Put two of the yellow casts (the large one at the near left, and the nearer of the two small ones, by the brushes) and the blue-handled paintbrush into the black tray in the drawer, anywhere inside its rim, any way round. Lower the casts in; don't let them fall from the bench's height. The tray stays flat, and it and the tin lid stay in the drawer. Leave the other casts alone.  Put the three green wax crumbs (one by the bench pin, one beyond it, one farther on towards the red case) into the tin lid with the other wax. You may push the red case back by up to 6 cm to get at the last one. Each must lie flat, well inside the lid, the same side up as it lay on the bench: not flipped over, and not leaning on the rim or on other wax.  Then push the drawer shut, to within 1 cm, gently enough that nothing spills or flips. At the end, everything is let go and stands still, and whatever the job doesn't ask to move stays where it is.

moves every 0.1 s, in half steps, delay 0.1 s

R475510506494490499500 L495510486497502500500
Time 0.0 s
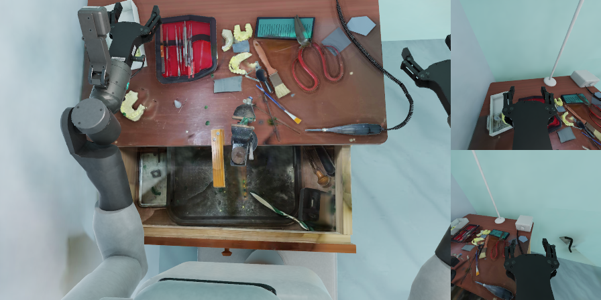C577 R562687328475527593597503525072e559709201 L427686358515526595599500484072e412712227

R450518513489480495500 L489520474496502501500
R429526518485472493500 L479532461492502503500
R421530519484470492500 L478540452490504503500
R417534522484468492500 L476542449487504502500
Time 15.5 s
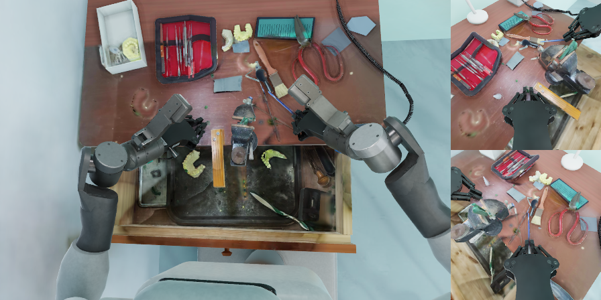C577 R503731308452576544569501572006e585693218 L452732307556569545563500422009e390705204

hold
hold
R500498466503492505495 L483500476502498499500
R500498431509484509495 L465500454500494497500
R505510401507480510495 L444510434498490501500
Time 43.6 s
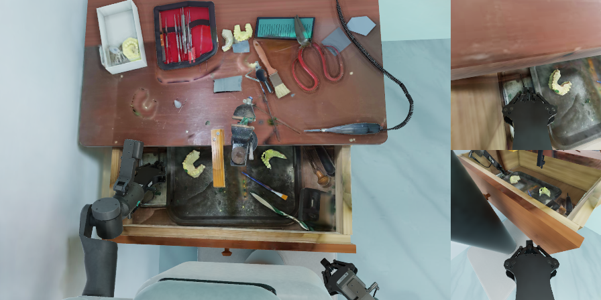C577 R517765224443557559573501569000e603668212 L413777290521580557597491477006e398699175

L500504497498500501505
L500502497
hold
hold
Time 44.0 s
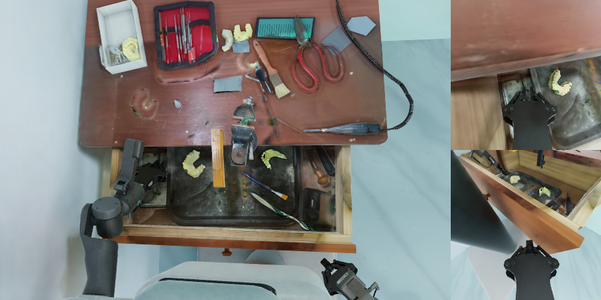C577 R517765224443557559573501569000e603668212 L413778290521580556597491477011e398699175

L500504497
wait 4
L503468498504502499500
L506436498510504500500
L511406502521506502500
L516396501527510500500
L520394501529512499500
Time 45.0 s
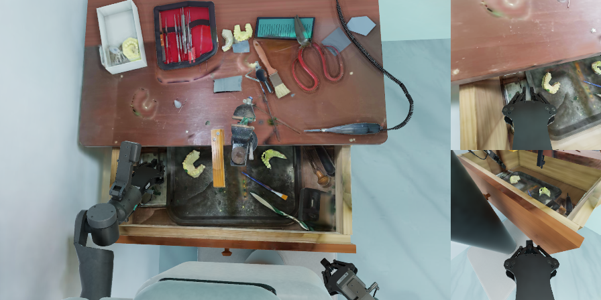C577 R517765224443557559573501569000e603668212 L415764289522574563596494473011e397695170

L520394501529512499500
L520402501525510497500
L514412500520508498500
L507450500512504499500
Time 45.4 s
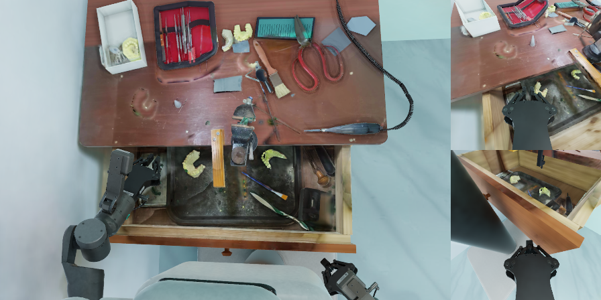C577 R517765224443557559573501569000e603668212 L419744290529561574594499465011e397687162

L503482500
L501496502
L501496502
L501496502
L500496503
L500496503
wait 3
R501500512501502502500
R501500526
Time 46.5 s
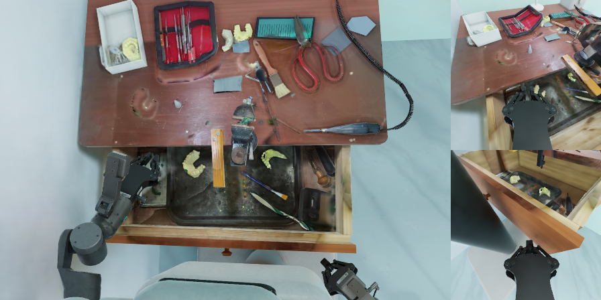C577 R517765224443557560573501568000e603668212 L420740290529558576593500464011e397685160

R501500536500504500500
R503498539502506499500
R503496552503508500500
R504496575504512502500
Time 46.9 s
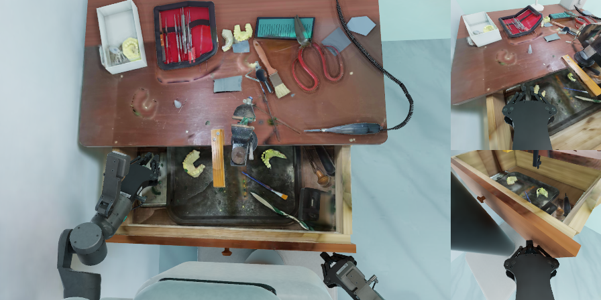C577 R517765229444557560575502567000e603667213 L420740290530558576593500464011e397685160

R507494596506514501500
R507494600507514500500
R506494599507514500500
R505494597506514501500
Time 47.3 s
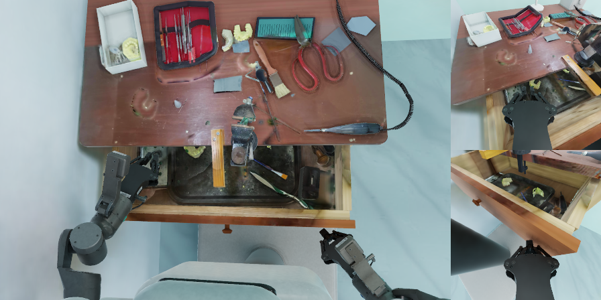C577 R518765244449557565580502560000e603667215 L420740290530558576593500464011e397685160

R504494595506514501500e497506502
R505494594506514501500e496508501
R505494594506514501500
R505494594506514501500
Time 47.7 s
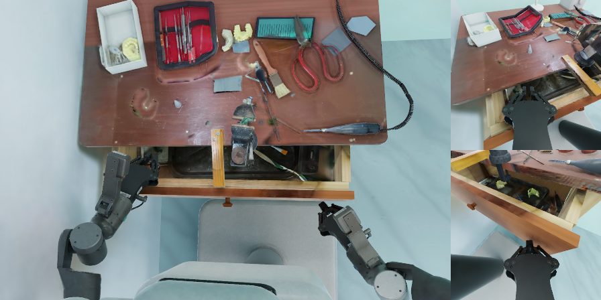C577 R518765261455556570585502553000e602669217 L420740290530558576593500464011e397685160

R507494596506514501500
R507492596507514500500
R508492587507512500500
R508492580504510499500
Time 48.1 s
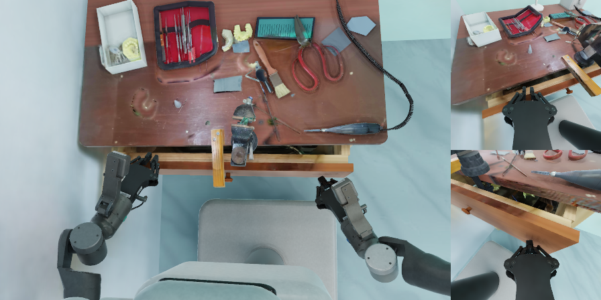C577 R518765277461554575589502545000e600671220 L420740290530558576593500464011e397685160

R507494566504508499500
R507494554504508499500e494512502
R506494533504506499500e498508494
R506494515
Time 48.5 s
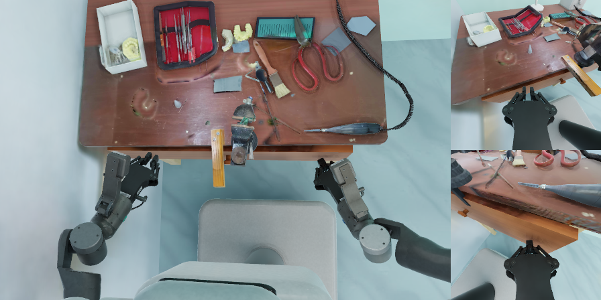C577 R519765287465553577591502541000e599673222 L420740290530558576593500464011e397685160

R505496507
R505496507
R503496508
R503496508
R505496507
R503496505
R503498505
R502498503
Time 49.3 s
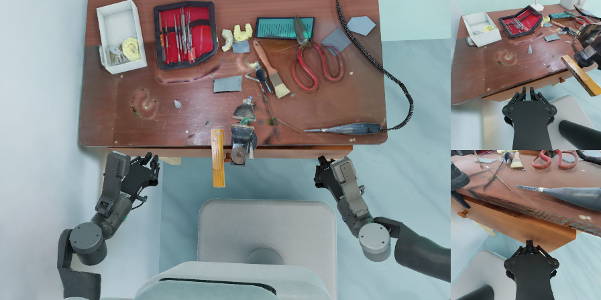C577 R519765288466553578592501540000e599674222 L420740290530558576593500464011e397685160

hold
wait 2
R508494473500500500530
R513490442500500500530
R514494419496498501523
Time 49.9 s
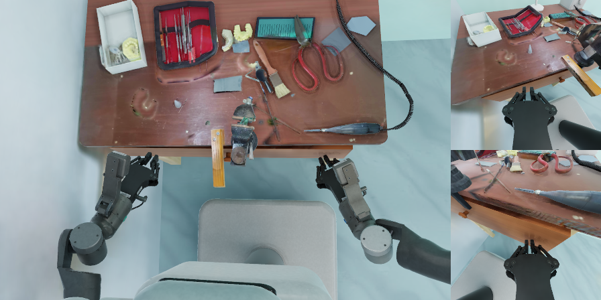C577 R521763287467551579592500539015e599673220 L420740290530558576593500464011e397685160

R510498407494498502506
R503502439
R494510467494498499500
R492506486
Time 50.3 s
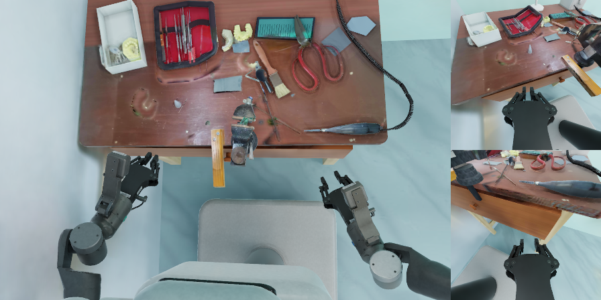C577 R524761276467551579592500539029e602669216 L420740290530558576593500464011e397685160

R492506486
R492506486
R492506486
R492504489
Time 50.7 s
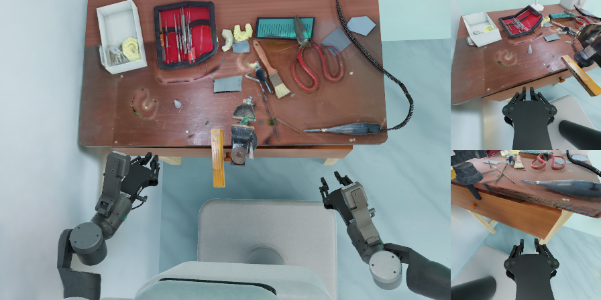C577 R524761275467552579592500539029e602669216 L420740290530558576593500464011e397685160

R495504493
R498502497
hold
hold
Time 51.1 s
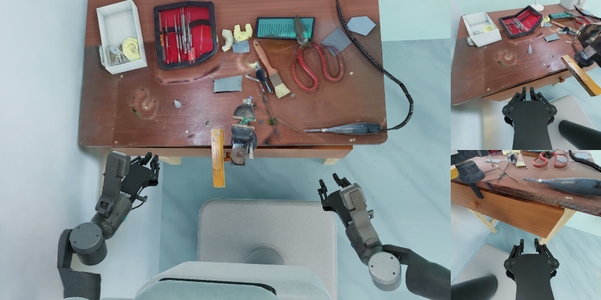C577 R523762274466552578592501539029e602669216 L420740290530558576593500464011e397685160

hold
hold
hold
hold
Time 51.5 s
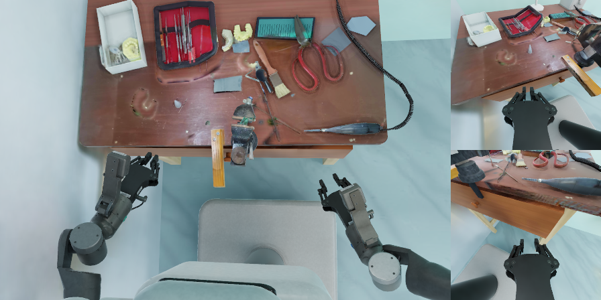C577 R523762274466552578592501539029e602669216 L420739290530558576593500464011e397685160

hold
hold
hold
hold
